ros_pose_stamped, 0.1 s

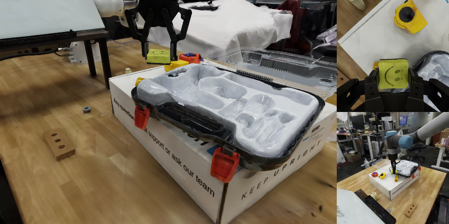R 570 -57 198, -1 0 -100, 60 -80 -1, 46. Camera 208 -388 331, 66 56 -51, 64 -77 -1
pose: {position: {x: 0.5703, y: -0.0574, z: 0.1978}, orientation: {x: -0.949, y: -0.315, z: 0.004, w: 0.002}}
gripper: {position: 0.0458}

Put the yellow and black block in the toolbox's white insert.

pose: {position: {x: 0.5708, y: -0.0568, z: 0.1988}, orientation: {x: -0.949, y: -0.315, z: 0.003, w: 0.002}}
gripper: {position: 0.0057}
